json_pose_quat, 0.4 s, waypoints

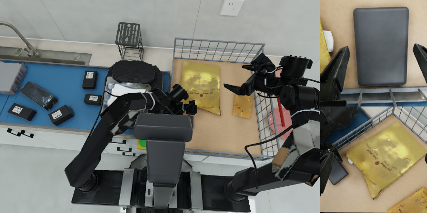R 357 -255 350, 58 64 -50, 74 -67 -1, 106. L 281 -86 82, -2 -49 -87, -100 2 1, 76. Camera -41 2 936, 41 3 -91, 6 -100 0
{"right": {"position": [0.357, -0.255, 0.350], "rotation": [0.204, -0.793, -0.350, -0.455], "gripper": 0.106}, "left": {"position": [0.281, -0.086, 0.082], "rotation": [0.185, 0.677, -0.691, 0.174], "gripper": 0.076}}

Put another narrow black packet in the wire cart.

{"right": {"position": [0.357, -0.254, 0.349], "rotation": [0.205, -0.792, -0.351, -0.455]}, "left": {"position": [0.310, -0.038, 0.197], "rotation": [0.149, 0.721, -0.629, 0.249], "gripper": 0.093}}
